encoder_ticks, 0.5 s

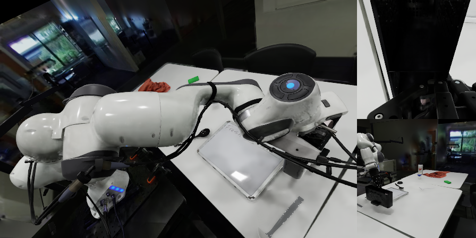R joints -64 64 30 -71 -16 147 -38, 636 -535 168, 41 -3 -91, 8 100 0, 3. Camera 224 -607 703, 29 71 -64, 67 -63 -39
1323,2773,2387,1245,1861,3718,1618,3

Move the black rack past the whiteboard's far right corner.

1370,2933,2385,1460,1865,3683,1567,0
